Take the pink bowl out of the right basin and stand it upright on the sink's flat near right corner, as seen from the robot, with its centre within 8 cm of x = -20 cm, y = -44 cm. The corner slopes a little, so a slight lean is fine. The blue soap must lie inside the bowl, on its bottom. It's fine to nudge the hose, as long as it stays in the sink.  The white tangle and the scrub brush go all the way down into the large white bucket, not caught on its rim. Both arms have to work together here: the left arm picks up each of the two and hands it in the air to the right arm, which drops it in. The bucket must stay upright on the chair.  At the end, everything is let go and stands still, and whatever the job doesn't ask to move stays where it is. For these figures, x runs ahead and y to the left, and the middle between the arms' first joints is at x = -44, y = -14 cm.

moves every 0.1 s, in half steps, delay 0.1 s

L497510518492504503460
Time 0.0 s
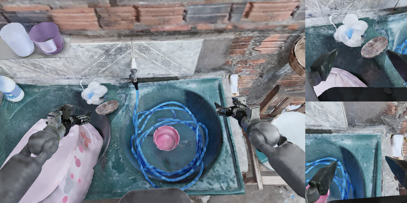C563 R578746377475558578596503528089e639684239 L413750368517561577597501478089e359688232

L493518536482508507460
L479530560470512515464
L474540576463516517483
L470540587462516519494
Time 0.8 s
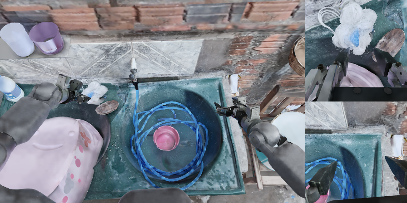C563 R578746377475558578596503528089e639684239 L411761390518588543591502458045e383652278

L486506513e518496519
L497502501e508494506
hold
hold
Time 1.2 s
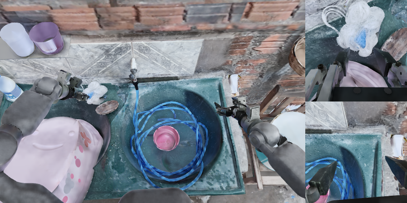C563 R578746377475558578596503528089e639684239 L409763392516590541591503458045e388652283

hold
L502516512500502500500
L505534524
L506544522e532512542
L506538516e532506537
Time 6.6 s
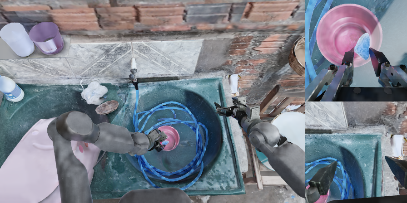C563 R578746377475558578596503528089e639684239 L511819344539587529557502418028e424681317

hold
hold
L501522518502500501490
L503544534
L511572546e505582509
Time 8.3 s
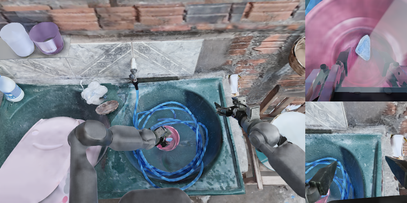C563 R578746377475558578596503528089e639684239 L518843357538587530557503418042e431708319

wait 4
L490476493
L478454484
L466418477
L459400468
L455384463e413420474
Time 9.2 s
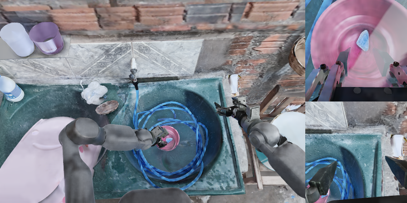C563 R578746377475558578596503528089e639684239 L512833354538587530557503418042e423699317

L454380459e411418464
L455380462
L452380464501498498500
L442386478503492499500
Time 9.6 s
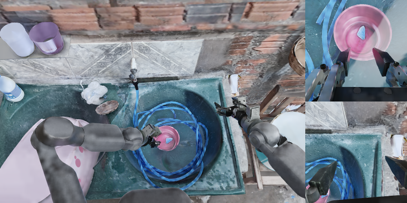C563 R578746377475558578596503528089e639684239 L502811348538587530558503418042e407683310

L439390485503490499500
L432398497503486497528
L425402507505482498528
R482516490497500501460 L418408520505476498521
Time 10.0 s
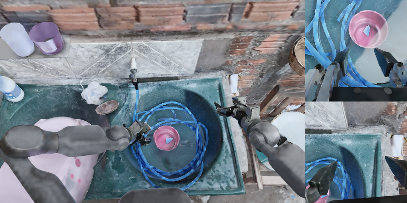C563 R578746377475558578596503528089e639685240 L488790347536586535565504424056e392670297

R466532479494500500460 L416410529506472496507
R436556462488498502460 L409416540508468497500
R420568453486496503475 L407420545508468497500e457468421
R412578447483494504486 L408430552509468495500e468472432
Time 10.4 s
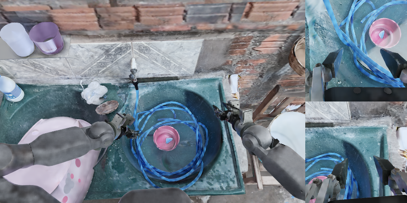C563 R571753372476562575596504527045e639691242 L470773354529584546579505439069e379664281

R412586447481496503494 L404436562509466495500
R414594451481496503500 L403448570508466497500
R416598453481496505500 L404456577508466497500
R428604459477496503500 L404470583508466497500
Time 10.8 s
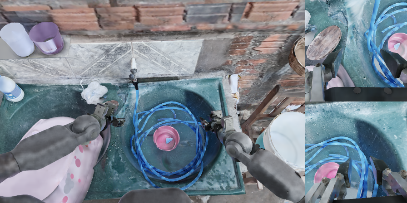C563 R556771363474570567596508528036e638708247 L452762366520581555591505459069e374661271

R433608463477496503500 L404478588508466497500e506490502
R444612474477496503500 L404490594508466497500e514490519
R450618474475496502500e472550545 L404496598508466497500
R460614481478498501500e475532548 L408502594508468497500
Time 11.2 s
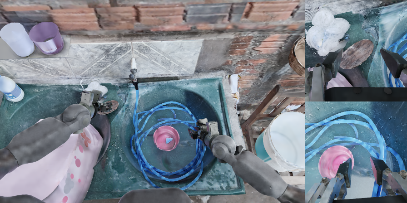C563 R545789357472578556595513529036e633725253 L436758381510578562598505478069e375660271

R469608485478498500500 L415504588505470498500
R476586490482498501500 L436502569505476498500
R483566493487498501500 L451500555505482498500
R494532500e495494522 L476502527503492499500
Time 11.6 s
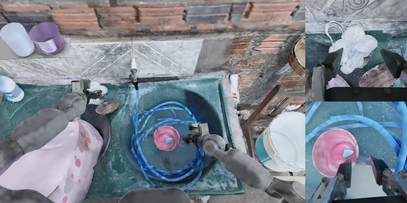C563 R538811353470586542594519528036e627732261 L419759399498575567600503500069e378662277

R496512498e504484517 L491500511
R503498503
hold
hold
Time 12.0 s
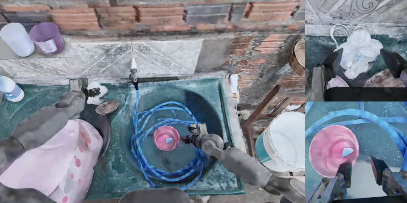C563 R537814353470586540594519528036e626732263 L417759401496574567600503502069e378663279

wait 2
R493518510
R486536518501502503500
R475556524 L501520518
R474568526e473516543 L501538533498502499500
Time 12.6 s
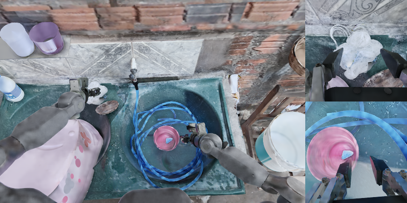C563 R536817355470586541594520528036e625733264 L417759401497574567600503502069e378662279

R475562522e476504546 L499548539
R484546523 L492544540499502502500
R485536520 L496538535
R485534515 L494536530
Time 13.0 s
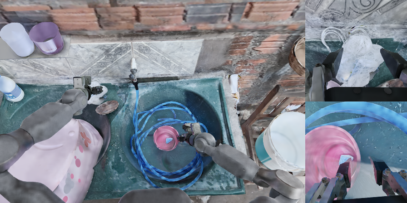C563 R531829360469586541594520528036e620737272 L418768409498574567600503500069e383666287

R492522509499500502463e492496518 L497520518500498500460
R497508503499500502463e498490514 L497506507500498500460
R503500503501500498474 L499498502501500498460
R502500501500500500493 L500500500501500498460
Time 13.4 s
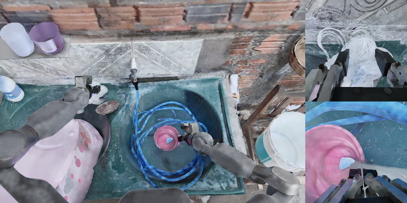C563 R530832362469586541594521528005e618737275 L418771412498574567600503500044e385668290

L498500499500498500460
L498500499500500500460
L503500499498500499460
R502480496 L500472496
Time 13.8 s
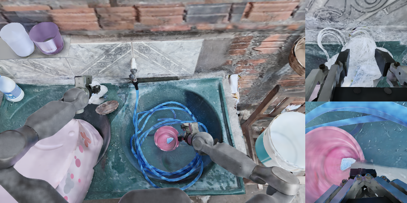C563 R530832362468586541594522528004e618737275 L417771412498574567600503500043e385668290

R501458492 L500444496
R498422490 L509420478
R494400489e529446504 L517416455
R494392489e530438506 L523436447
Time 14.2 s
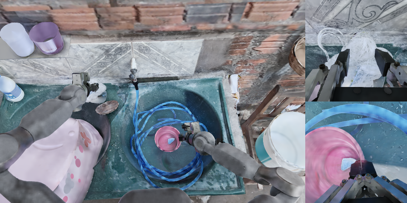C563 R531826360469587540594521527004e621734274 L417763410497575566600503501043e383664287

R496398490 L526454450
R495418491 L516480468
R494436493 L508492486
R496462498 L500502496
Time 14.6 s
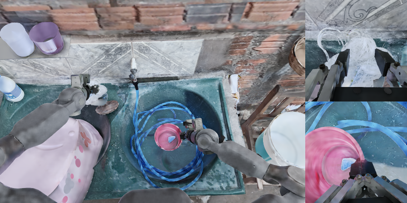C563 R530807357469586540594521527004e626724274 L421753401498575567600503501043e379660279

R496482500e504482506
R497494501e501486507
R497496501
R497496501
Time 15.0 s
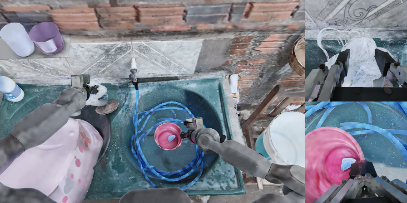C563 R530804357469586541594521527004e627722274 L421753401498575566600503501043e379660278

R496496500
R496498500
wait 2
R502472496501492498496 L515496480501502492490
R506446492501482498496 L532494461503506484490
R515406491503472499496 L556490435504508476490
R521384492503466497496e530360502 L569488419504510469490
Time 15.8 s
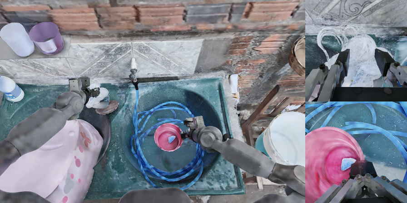C563 R530797354465586537591521536004e628716273 L424752396505574567600495499043e375662273

R526368489504462495496e519288510 L587486409504512465490
R534360482503456493496e501246503 L588486409504512465490
R551354467499450491496e483218478 L599486420504514465490
R574342460499442491496e468210452 L602486434503512467490
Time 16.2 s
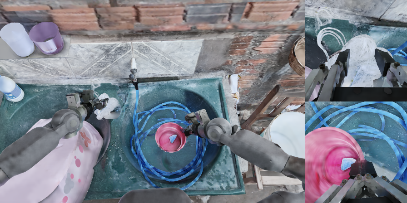C563 R529781351458586530582521554004e631694275 L440749379527568568595471491043e367669260

R607348443498436488496e473238421 L607488452504510469490
R643358430497434486496e482280393 L613492463504510469490
R675386411494432482496e494332376 L620494479501512472490
R690416396491432481496e499376374 L623496491502510475490
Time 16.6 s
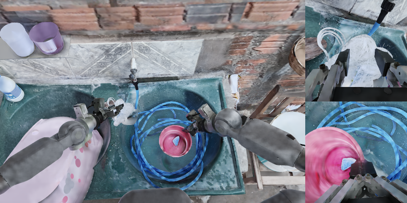C563 R530769346452586519565520573004e629671274 L458746371543559568587453485043e365673257

R688454384488436482496e499414389 L628494506504510476490
R673484384487440484496e501444411 L629498507502510475490
R640504405490452487496e502472438 L617496515501508477490
R598512433495466491496 L609496516502506479490
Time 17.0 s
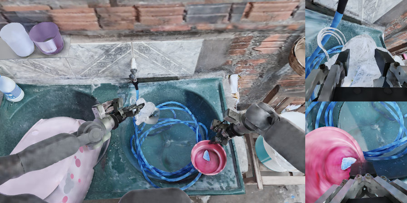C563 R561760324459591492526520595004e628655256 L487744371560547565574437478043e372672274

R556518461498480495496 L583498514502504486490
R532522476497490497496 L564500508500504489490
R516526487498494499496e516532498 L529498508500502494490
R510530491e520540500 L511500505
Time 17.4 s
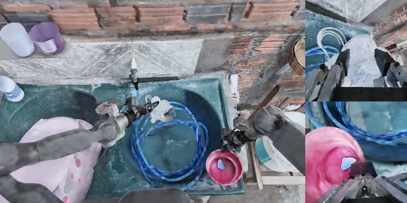C563 R572764317464592485512521597004e629654252 L502744373566540564567430475043e379674286

R502532496499500502496
R503534499
R502522501498500499528
R500508500498500499528e508518501 Le496510498
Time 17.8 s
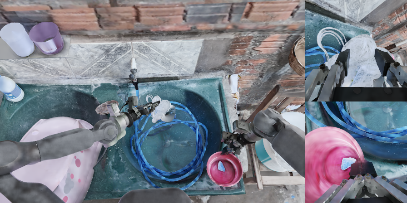C563 R573769316464592484511521597006e631660253 L502744373566540564567430475043e379674287

R501504498500500500523e508516497 Le496510498
R499502502501500503508
hold
hold
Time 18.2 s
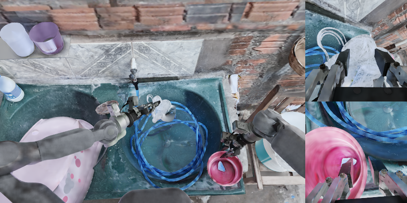C563 R573770316464592484511522597030e632661253 L503744374566540563567430475043e379675287

hold
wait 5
R509474504
R518450508
R510424533507502503540
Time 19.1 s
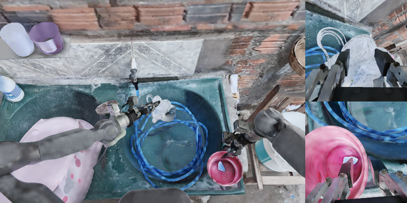C563 R574767316463591482510523597031e632661252 L503744374566540564567430475043e379676287

R496414546512502507540
R455424566519502517531
R421438579527504524512
R398450581529504530500e512538512
